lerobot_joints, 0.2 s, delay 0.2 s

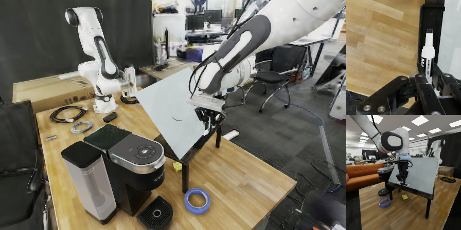R joints -10 22 -7 -116 3 137 63, 577 -174 245, 0 0 -100, 99 13 0, 18. Camera 244 414 698, 59 -64 -50, -75 -66 -3
{"j1.pos": -10.0, "j2.pos": 22.1, "j3.pos": -7.0, "j4.pos": -115.5, "j5.pos": 2.6, "j6.pos": 137.5, "j7.pos": 63.5, "grip.pos": 20}

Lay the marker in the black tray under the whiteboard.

{"j1.pos": -10.8, "j2.pos": 23.1, "j3.pos": -6.9, "j4.pos": -114.1, "j5.pos": 2.7, "j6.pos": 137.1, "j7.pos": 63.1, "grip.pos": 0}
